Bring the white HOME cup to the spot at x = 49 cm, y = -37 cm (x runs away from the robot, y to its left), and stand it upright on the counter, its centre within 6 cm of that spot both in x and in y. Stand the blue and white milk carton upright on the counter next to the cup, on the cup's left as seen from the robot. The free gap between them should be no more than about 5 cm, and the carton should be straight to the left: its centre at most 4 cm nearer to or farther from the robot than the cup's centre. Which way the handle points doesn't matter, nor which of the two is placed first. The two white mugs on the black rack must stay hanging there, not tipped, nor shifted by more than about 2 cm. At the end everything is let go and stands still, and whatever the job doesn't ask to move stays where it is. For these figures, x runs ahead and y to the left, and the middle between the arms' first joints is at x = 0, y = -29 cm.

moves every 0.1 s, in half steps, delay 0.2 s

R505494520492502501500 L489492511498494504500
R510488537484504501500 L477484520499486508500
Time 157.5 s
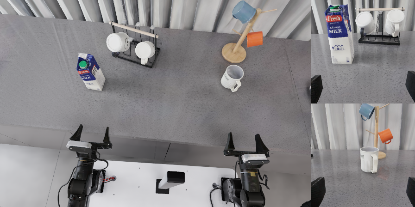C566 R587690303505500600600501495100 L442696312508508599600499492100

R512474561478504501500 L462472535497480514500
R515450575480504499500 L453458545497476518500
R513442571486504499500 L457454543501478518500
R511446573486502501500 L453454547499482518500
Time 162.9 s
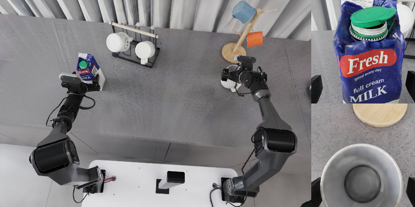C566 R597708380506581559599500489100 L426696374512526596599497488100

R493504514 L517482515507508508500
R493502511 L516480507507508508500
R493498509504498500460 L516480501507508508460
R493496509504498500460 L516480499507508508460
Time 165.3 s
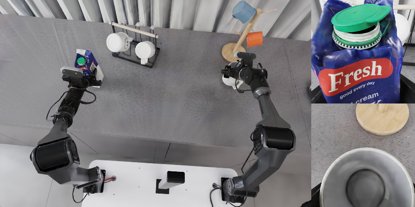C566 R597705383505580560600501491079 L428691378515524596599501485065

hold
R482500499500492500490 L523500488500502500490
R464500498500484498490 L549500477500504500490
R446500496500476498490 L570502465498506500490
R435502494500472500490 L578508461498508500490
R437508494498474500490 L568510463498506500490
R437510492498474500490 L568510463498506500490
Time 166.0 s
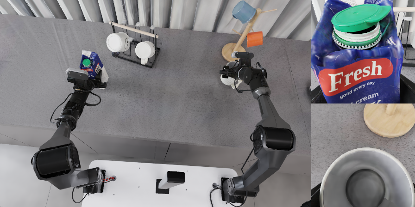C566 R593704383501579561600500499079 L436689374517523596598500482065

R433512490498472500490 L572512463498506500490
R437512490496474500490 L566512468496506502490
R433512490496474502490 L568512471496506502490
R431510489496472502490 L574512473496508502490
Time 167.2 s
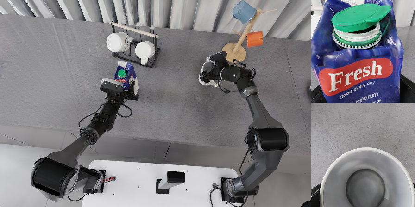C566 R564702381474578557590498543079 L473690362529526592596498471065

R427516491492472505490 L580504533504508506490
R431516491494474504490 L574500535505508508490
R433518488494474504490 L573500537507508508490
R433522488492474505490 L577500539507510508490
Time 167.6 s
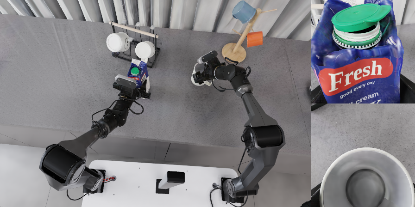C566 R554703381466578552583498556079 L485691366532527591594497467065

R439522488492476505490 L572502535506510506490
R443526488492478505490 L575500537506510506490
R449528487492480505490 L572500535504510506490
R453526487492484505490 L568498532505510508490
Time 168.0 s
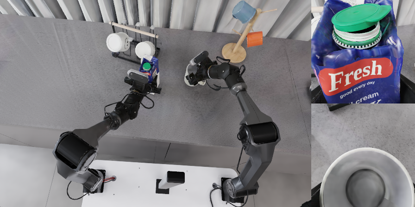C566 R546704380460578548574498567079 L497692372535527590593497464065

R463522488492488505490 L545498519505508508490
R471522488492492507490 L537500514507508508490
R477524487492496507490 L535502514506506506490
R479526487490496507490 L535502514506506506490
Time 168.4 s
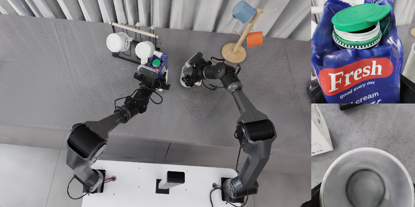C566 R542706380457578544569497572079 L506694377538528588592497462065

R481528489490498505490 L533500510508506505490
R483530489490498505490 L527496508508506505490
R483524489492498507490 L518492505508506505490
R485520489492498507490 L514496501508506505490
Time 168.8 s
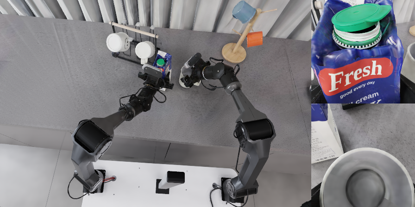C566 R541708380456579543568498573079 L510696380539529588592497461065

R485518487492500507490 L512502499508506505490
R487518487492500505490 L512508499508506505490
R487518487492500505490 L512512499506504506490
R487516489492500505490 L510512497504504506490
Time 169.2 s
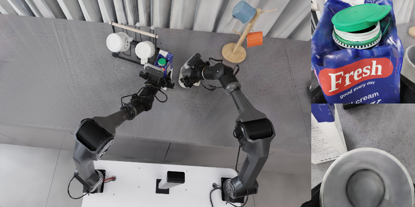C566 R540708380455578543567498574079 L511696380539527588592498460065

R487514491492500505490 L510510495502506506490
R491510493494500504490 L508510495502506506490
R496508494 L508510495502506506490
R498504496 L508512495502506506490
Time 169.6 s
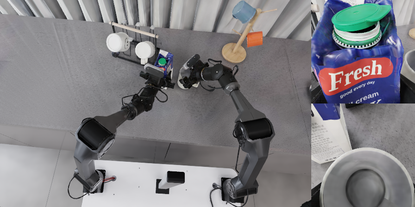C566 R539709379454578542567500574079 L511696381539526588592498460065

L508512495503504508490
L506510496500504506490
L504510496500504506490
L504510496
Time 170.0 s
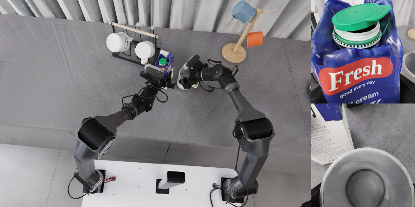C566 R539710379454578541568501574079 L512696381540525588591498459065

L502510496
L500510496
L500510498
L500510498
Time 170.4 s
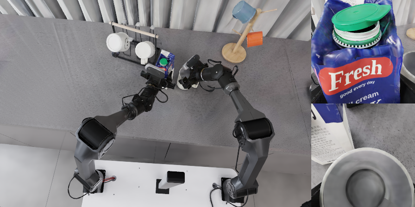C566 R539710379454578541568501574079 L513696381541525588591500458065

L498508498
L500508498
L500508498
L500508498
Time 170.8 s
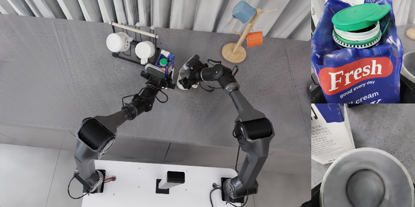C566 R539710379453578541567502574079 L513696381541524588591500458065

L500508498
L500508498
L500506498
L500506498
L500506498
L500506498
L500506498
L500506498
L500506498
L500504498
L500504498
L500504498
L500504498
L500504500
L500504500
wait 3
R500500500500500500521 L500504500500500502523
R500500500500500500521 L500504498500500502523
R502500500500500500515 L500498500500500500515
R502494498 L501448510511496489500
R509478489 L492420501519494485500
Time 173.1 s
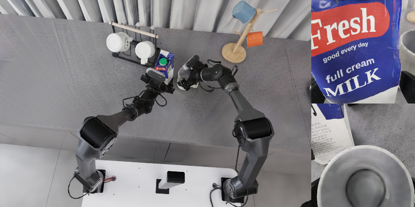C566 R539711379453579540567502574098 L512706378540535585590503456085

R519462481 L483422483517494485500
R530442470 L473424460515496487500
R538430461 L468428444513496489500
R532444468 L475436458513496489500
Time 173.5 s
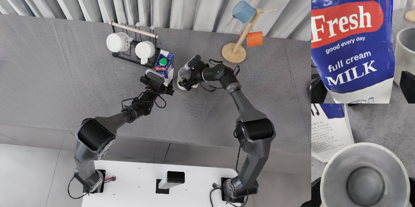C566 R540708377453579540567503574098 L511704375541534585590502456086

R528450470 L476436464513496491500
R524458472 L476440468513494491500
R524460474 L478442467514496493500
R521462479 L480446473511496491500
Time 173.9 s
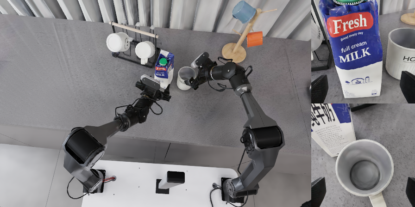C566 R545698373453578541567502574098 L507699366541532585590502456086

R515472485 L485454485512496493500
R511474489 L487458491510496493500
R511474491 L489462493510496493500
R510476493 L489462493510496493500
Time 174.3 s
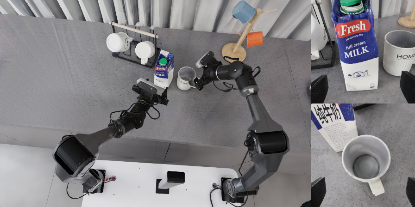C566 R548693369453579540567503574098 L504695360541531586590501456086

R510476493 L492466495510496493500
R510478495 L492466495508496495500
R510478495 L492468495508496495500
R508480495 L492468497508496495500
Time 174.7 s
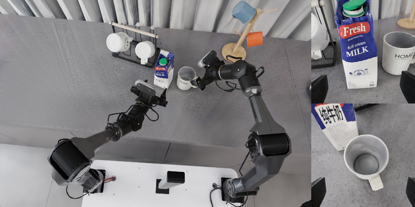C566 R550690368453579540567503574098 L503693358541530586590501456086

R506486498 L496474500508496495500
R504490500 L498478504508498495500
R502494500 L498478506508498495500
R502494502 L499478508508498495500
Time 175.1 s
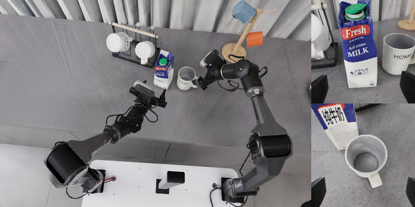C566 R551688367453579540567503574098 L502691356541529586590501457086

R500494502 L499476508508498495500
R500494502 L499476508508498495500
R500496500 L499478508508496495500
L499482508506496496500
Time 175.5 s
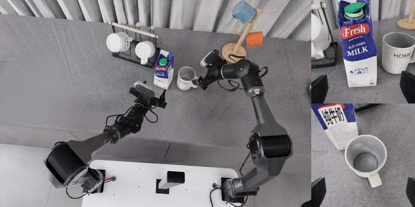C566 R551688367453579540567503574098 L502691356541529586590502457086

L500486506
L500490504
L500496502
hold
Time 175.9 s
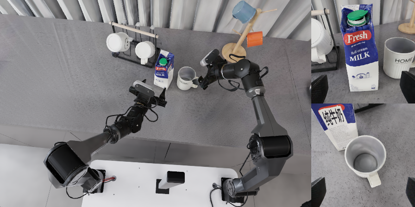C566 R551687367453578541567502574098 L502689357540526588591502458086

hold
hold
hold
hold
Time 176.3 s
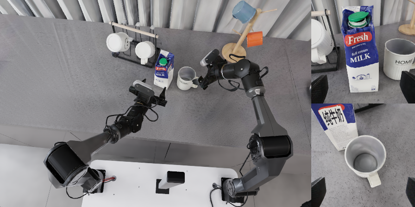C566 R551687367453578541567502574098 L502689357540526588591501458086

hold
hold
hold
hold
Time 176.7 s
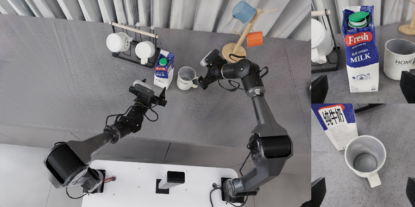C566 R551687367453578541567502574098 L502689357540526588591501458086

hold
hold
hold
hold
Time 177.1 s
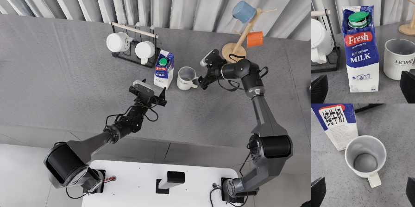C566 R551687367453578540567502574098 L502689357540526588591501458086

done
